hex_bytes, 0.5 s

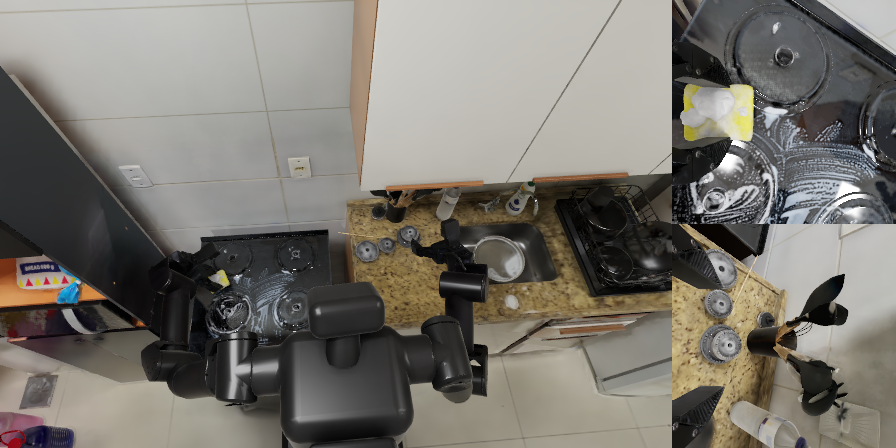R 299 1201 691, -28 59 76, 94 0 34, 103. L -458 1374 597, 29 94 16, 49 0 -87, 54. Camera 1421, -1 85 52, 100 1 0

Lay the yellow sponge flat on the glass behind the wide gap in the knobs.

80080080080080080000072478E7A380E7FF7B7DE4
